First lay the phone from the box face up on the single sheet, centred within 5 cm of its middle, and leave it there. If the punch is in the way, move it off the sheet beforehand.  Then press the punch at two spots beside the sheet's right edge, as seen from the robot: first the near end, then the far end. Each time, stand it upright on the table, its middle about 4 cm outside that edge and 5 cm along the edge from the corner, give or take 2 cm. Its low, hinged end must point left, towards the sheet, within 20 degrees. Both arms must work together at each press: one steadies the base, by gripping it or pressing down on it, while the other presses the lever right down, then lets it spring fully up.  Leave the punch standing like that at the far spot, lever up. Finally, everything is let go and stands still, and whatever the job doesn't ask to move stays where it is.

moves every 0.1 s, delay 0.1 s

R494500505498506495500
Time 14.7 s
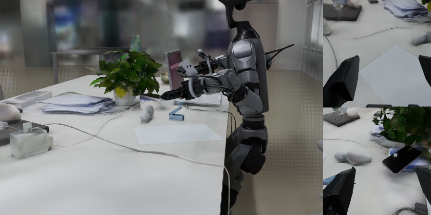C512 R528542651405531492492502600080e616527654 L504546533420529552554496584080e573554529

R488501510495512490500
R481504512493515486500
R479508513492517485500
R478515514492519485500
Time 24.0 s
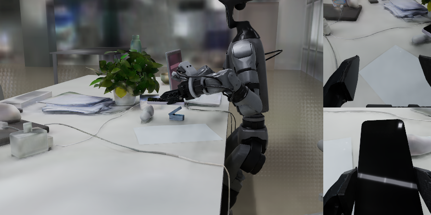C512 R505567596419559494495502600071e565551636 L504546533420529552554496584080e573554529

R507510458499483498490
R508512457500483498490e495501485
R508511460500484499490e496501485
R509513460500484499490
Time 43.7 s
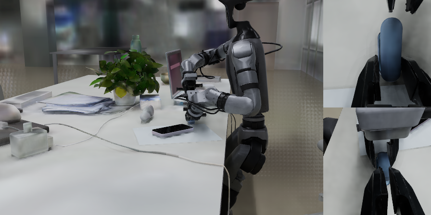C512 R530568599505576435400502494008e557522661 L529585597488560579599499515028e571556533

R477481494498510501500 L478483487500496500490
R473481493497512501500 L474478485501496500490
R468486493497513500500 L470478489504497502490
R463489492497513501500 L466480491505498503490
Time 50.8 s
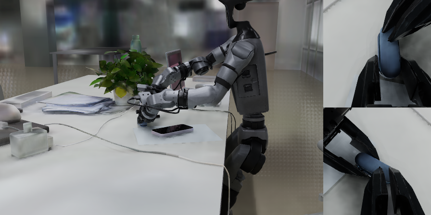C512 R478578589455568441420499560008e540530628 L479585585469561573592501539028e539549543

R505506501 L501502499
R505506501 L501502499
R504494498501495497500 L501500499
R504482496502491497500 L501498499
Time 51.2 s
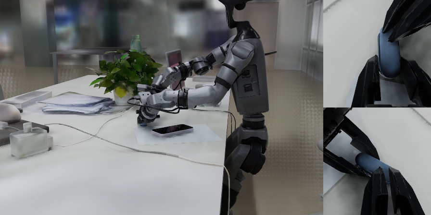C512 R478578588457568441419500559008e539529628 L479585585469561573592501539028e540549543

R503472495502488498500 L501498499
R497461493501487501500 L500498499
R496468493500491502500 L500498499
R496479498500496502500 L500498499
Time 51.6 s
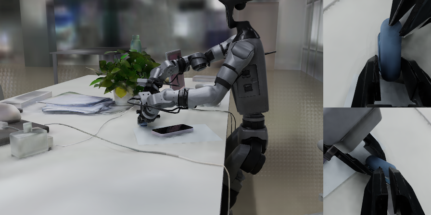C512 R480570587468572438412502547008e538525628 L479585585469561573592500539028e540549543

R497486498 L500498499
R496484498499499503500 L499498499
R495486497499499503500 L499498500500500500520
R495487497498499503500 L499498500500500500520
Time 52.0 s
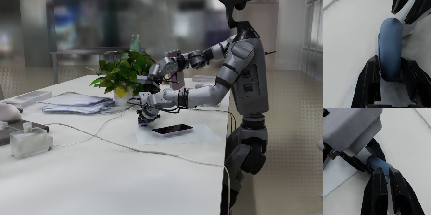C512 R480569587470573439412502547008e537523628 L480585585470561573592499539030e540549543

R495489497498500503500 L499498500501500501518
R495489496498499503500 L496493503501501503500
R495489496498500503500 L496493503501501503500
R494490498498500503500 L497495502
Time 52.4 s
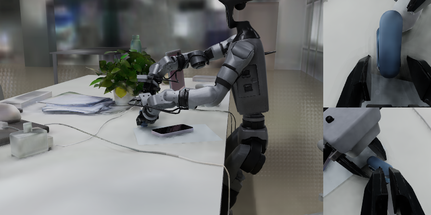C512 R480568587469573439412502547008e537523629 L480586585470562572592499539047e540549542

R496491497498499503500 L497496501
R497484501498500502540 L501481494501500501512
R499478505499500501540 L505467487500500501512
R501473507500500500539 L508456482501500500507
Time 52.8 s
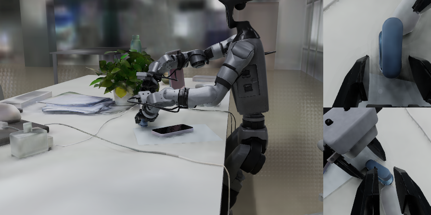C512 R479564588468571438411501546040e537521630 L480580582469562572592501539058e540548540

R503473505500499500519 L511455483
R503483503500500499507 L508470489
R503492500 L505487496
R502498498 L503499500
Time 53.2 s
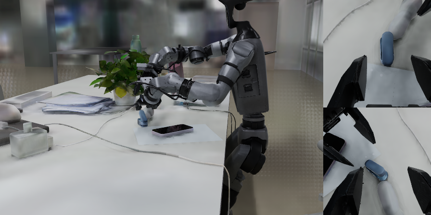C512 R479558590468572438411500546059e537518634 L482569578469561573592501539059e541546535

R500498499
R499498500
R499498500
hold
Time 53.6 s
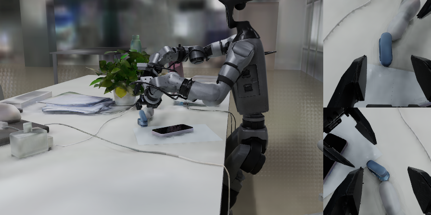C512 R479557589468571438411500546059e537518634 L482569578469561573592500539059e541547535

hold
hold
hold
hold
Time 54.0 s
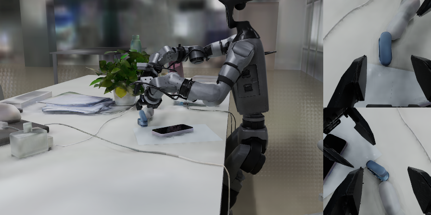C512 R479557589468571438412501547059e536518634 L482569578470561573592499539059e541547535

hold
hold
hold
hold
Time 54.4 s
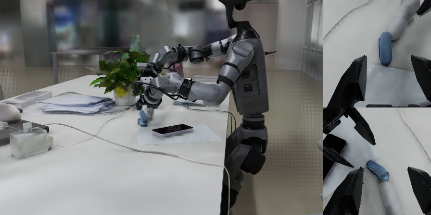C512 R479557589468571438412501547059e536518634 L482569578470561573592499539059e541547535

hold
hold
hold
hold
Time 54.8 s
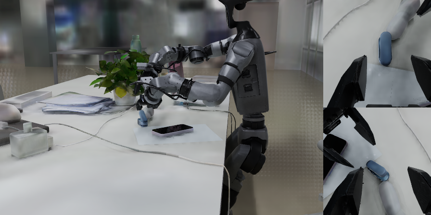C512 R479557589468571438412501547059e536518634 L482569578470561573592499539059e541547535

done
